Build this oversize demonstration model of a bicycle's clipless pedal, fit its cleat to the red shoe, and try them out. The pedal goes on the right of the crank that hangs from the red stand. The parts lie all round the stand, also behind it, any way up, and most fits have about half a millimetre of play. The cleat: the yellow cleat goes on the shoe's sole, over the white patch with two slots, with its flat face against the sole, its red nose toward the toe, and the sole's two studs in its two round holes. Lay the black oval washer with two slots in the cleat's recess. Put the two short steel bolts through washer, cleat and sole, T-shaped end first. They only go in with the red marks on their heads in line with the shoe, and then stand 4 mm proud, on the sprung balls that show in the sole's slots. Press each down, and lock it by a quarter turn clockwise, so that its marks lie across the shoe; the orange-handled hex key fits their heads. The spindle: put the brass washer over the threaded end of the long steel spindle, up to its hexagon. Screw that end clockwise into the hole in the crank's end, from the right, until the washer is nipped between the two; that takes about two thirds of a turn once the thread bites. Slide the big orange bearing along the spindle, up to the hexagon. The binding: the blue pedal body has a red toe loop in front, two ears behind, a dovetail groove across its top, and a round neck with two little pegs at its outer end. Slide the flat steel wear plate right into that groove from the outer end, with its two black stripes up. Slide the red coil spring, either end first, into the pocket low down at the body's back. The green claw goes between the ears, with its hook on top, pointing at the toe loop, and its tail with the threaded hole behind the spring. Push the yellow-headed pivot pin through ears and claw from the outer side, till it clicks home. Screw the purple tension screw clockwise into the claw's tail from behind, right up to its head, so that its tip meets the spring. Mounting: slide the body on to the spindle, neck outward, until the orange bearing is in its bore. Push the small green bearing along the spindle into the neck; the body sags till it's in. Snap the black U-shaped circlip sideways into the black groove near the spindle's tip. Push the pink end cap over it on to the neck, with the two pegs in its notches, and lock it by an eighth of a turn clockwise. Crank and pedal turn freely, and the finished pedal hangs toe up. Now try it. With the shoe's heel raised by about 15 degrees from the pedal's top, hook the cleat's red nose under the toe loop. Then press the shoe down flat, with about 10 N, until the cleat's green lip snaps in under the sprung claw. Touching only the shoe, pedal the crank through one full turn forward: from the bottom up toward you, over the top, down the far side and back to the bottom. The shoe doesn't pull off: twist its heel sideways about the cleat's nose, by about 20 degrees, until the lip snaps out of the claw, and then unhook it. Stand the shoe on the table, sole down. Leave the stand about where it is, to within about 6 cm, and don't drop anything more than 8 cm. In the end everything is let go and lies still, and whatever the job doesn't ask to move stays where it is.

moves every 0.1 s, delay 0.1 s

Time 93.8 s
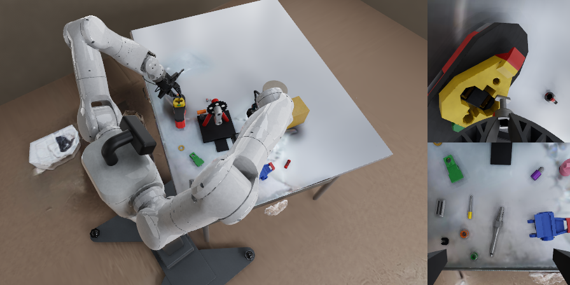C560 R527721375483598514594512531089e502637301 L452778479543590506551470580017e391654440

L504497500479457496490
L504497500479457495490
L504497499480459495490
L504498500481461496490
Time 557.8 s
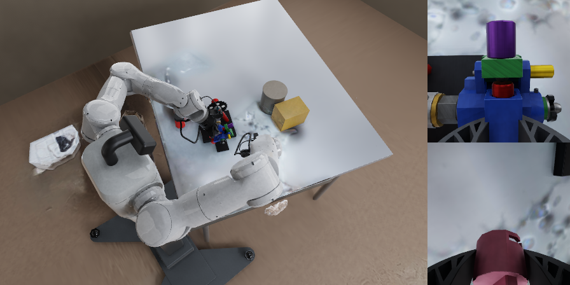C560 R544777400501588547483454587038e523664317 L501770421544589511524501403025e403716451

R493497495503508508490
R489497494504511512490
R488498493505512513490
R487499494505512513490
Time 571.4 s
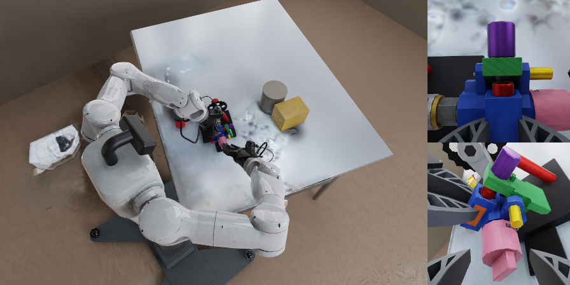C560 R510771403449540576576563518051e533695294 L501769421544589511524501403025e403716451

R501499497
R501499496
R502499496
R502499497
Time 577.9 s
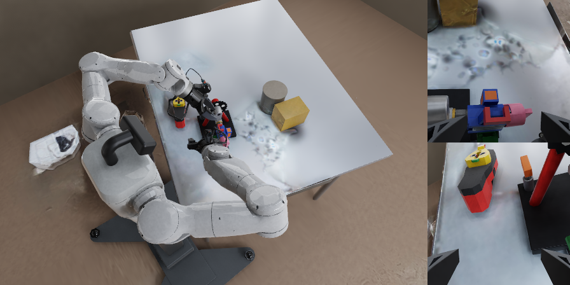C560 R479768409470562573595525518070e532684305 L497739424565576492515477404068e380703451

R487501509502500498500 L503493510502498499500
R487501510502500497500 L502493511503497499500
R486501509501500497500 L502493510503498499500
R486500509502500497500 L502492510503498499500
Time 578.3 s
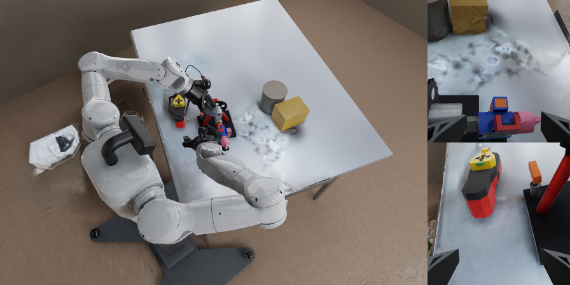C560 R475768412473561574596520518070e532685311 L498737428566575496517480404068e380703451

R486500509502500498500 L502492511503497499500
R486500509502500498500 L503493510502498498500
R487500509502500497500 L503493509502498498500
R488502510502500497500e495500519 L503495510503497500500
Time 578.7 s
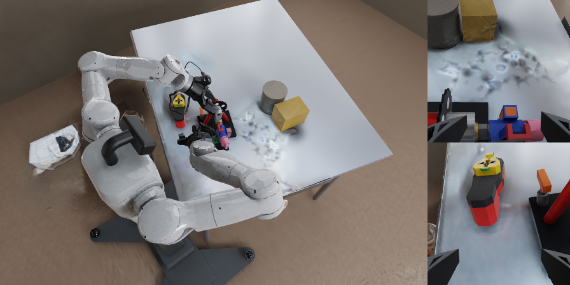C560 R470768416476560576597516518070e530686318 L499734432567574501520483404068e380702451

R489503511 L505496510503498500500
R490505510502501498500 L506496508503499500500
R490504511503501498500 L505497508503498501500
R488505510502500498500 L506497508503498501500
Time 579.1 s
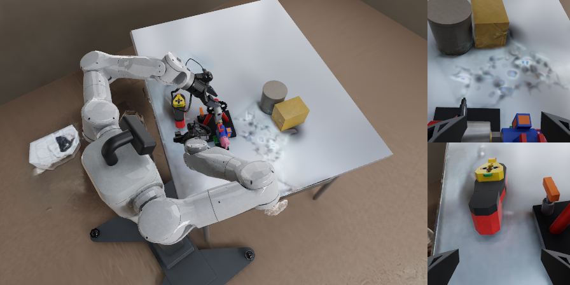C560 R466769420479558578598512518070e528687325 L501732436567574507524488404068e382703451

R490504512502501498500 L506497508503498500500
R489504512502501498500 L506497508503498500500
R491503508 L504498506e509507501
R493504509502500499500 L506498502502500501500e512508501
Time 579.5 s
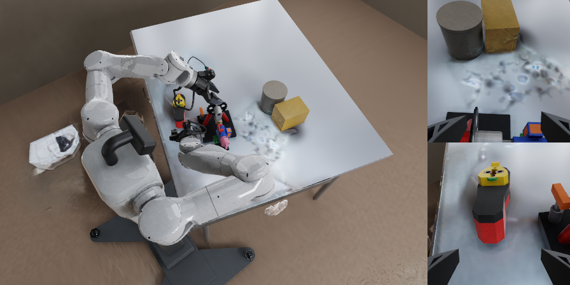C560 R462771424481557580598508517070e526690331 L503731440567574512527492404068e386703452

R494506512503501499500 L508499499
R494508512502501499500 L509497498501500501500
R493508511502501499500 L509497499502499501500
R494508512503502499500 L510497499503500501500
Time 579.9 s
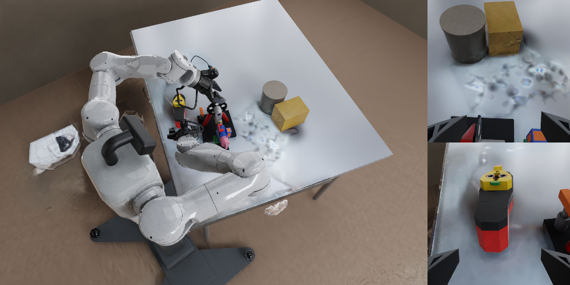C560 R460773428483555582598506517070e524693335 L505730440565574514528494404068e390705453

R493509511 L510496499
R494508511502501499500 L509496499502500500500
R495506511 L508497499502500501500
R494508510502501499500 L506498498
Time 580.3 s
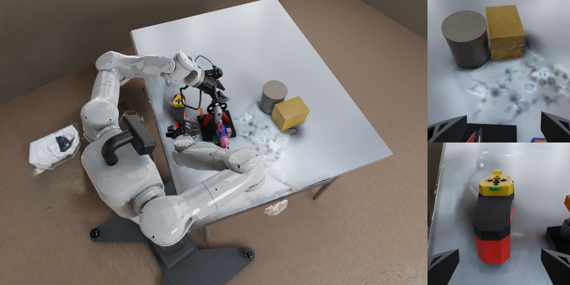C560 R458776433485552584599504515070e521697341 L509729440564574517528498404068e396705453

R495507512 L505498497501500500500
R495507511502501500500 L504499498e508504500
R497505510 L504499497
R496506508501501499500 L503500497501500501500
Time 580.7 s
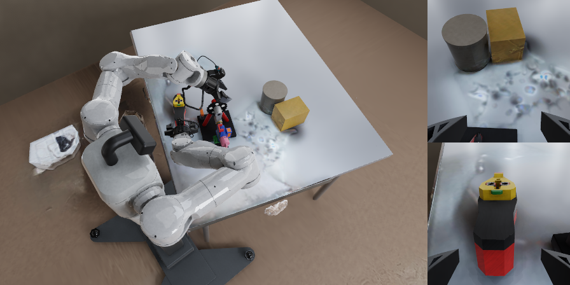C560 R456778437487549586599503514070e518701344 L511728440564574519528500404068e399705454

R497505508502502499500 L503500498
R496504507 L503499498
R497505507 L502499499
R497504507501501500500 L502499499
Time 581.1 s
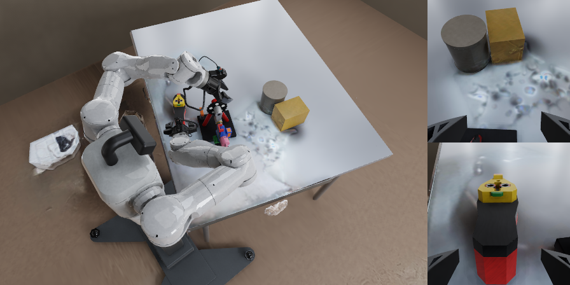C560 R455780440489548587599501512070e516703347 L512727439564575520528501404068e401706453

R497503505 L502499499
R497503504501500500500 L502500499
R499503505 L502500499
R498503504501501500500
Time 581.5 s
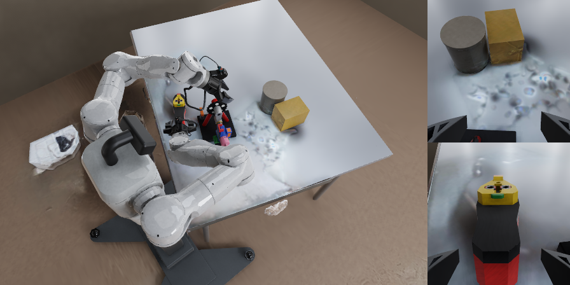C560 R454781442489547588599501512070e514705348 L513727439564575519528501404068e402705453

R498502504
R497502503
R499502503
R498502503501500500500
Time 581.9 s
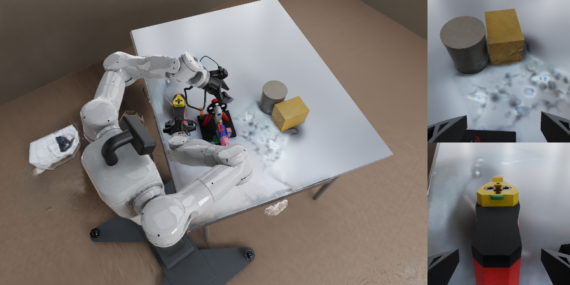C560 R454782444490546588599501511070e513706349 L513727439564575519528501404068e403705453

R498502503
R498502503
R498502504501501500500
R498502504
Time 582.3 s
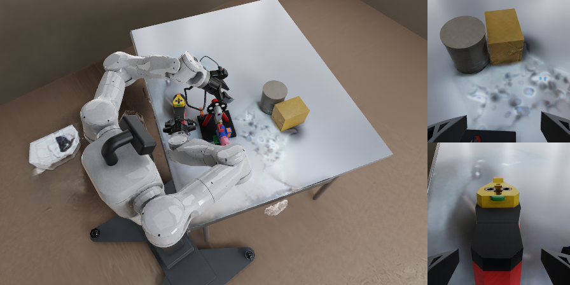C560 R454782445490545589599500511070e512707349 L513727439564575519528501404068e403705453

R498502503
R499502503
R498502503
R498502502
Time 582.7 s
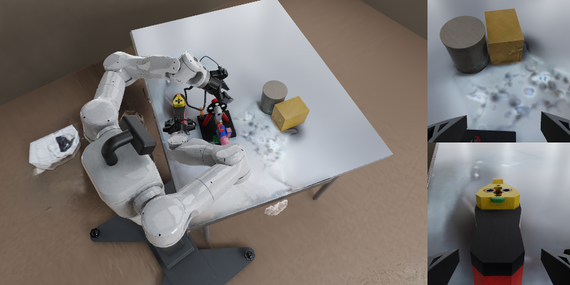C560 R453783446491545589599500510070e512707350 L513727439564575519528501404068e403705453

R498501501
hold
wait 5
R500502503
R500504507
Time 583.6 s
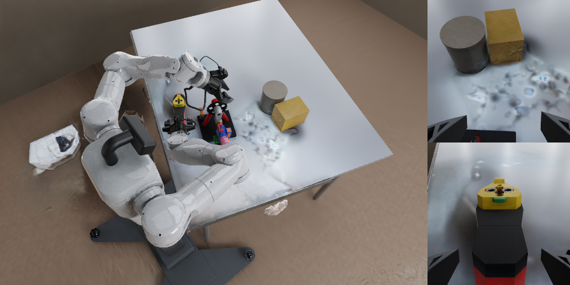C560 R453783447491545589599500510070e511708351 L513727439564575519528501404068e403705453

R499503505
R499502505
R499503506
R500503506
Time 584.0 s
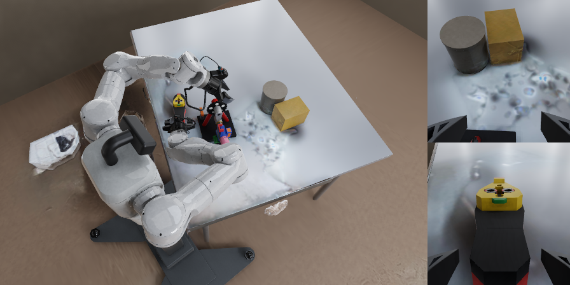C560 R453785449491545589599500510070e510709352 L513727439564575519528501404068e403705453

R500503506
R499502505
R499502505
R499502504
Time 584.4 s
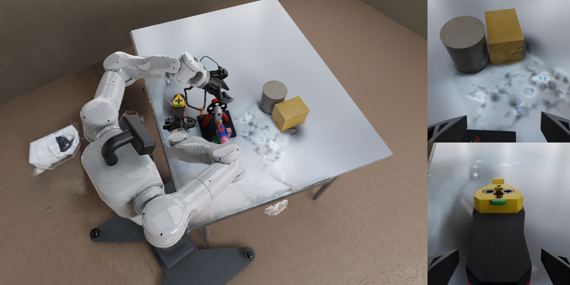C560 R453786451491545589599500510070e508710352 L513727439564575519528501404068e403705453

R500502502
R500502502
R500502503
R500502503
